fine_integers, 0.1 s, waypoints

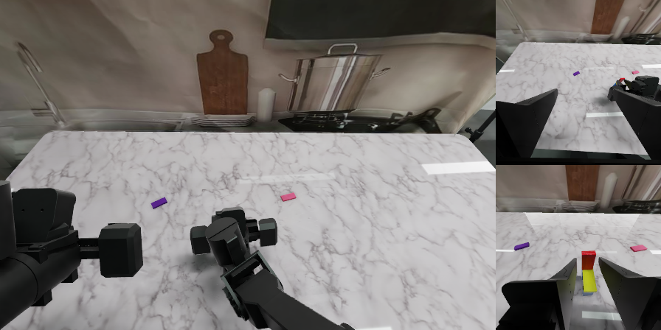R 488 29 78, 90 11 -43, 12 -99 0, 34. L 352 222 273, 75 1 -66, 2 -100 1, 85. Camera 165 -6 621, 68 -1 -73, -1 -100 0
48829,2857,7820,-25943,-1555,-16462,3357,35154,22187,27298,-28593,-266,-12979,8491

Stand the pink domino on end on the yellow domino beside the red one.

49424,2143,13289,-25961,-1553,-16477,3343,35157,22162,27266,-28599,-235,-12968,8491
